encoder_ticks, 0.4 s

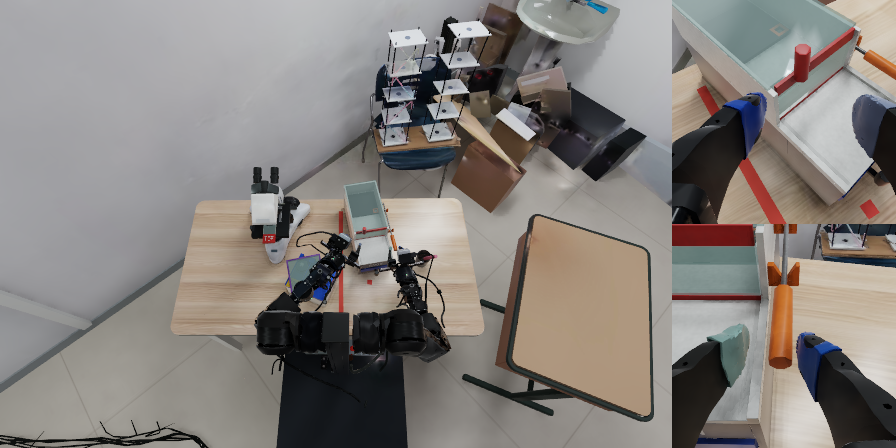R joints 1 33 -21 72 33 1 20, 375 -202 141, 95 18 -27, 19 -98 0, 28. L joints -24 -18 47 95 -24 14 24, 366 -42 229, 77 -54 -34, -58 -82 0, 50. Camera -167 -11 1354, 47 2 -88, 1 -100 -2
2063,2419,1807,2867,2420,2056,2270,28,1779,1847,2584,3134,1775,2204,2326,50

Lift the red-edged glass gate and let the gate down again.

1811,2521,1893,3092,2463,2000,2295,29,1791,1834,2578,3165,1771,2212,2336,50
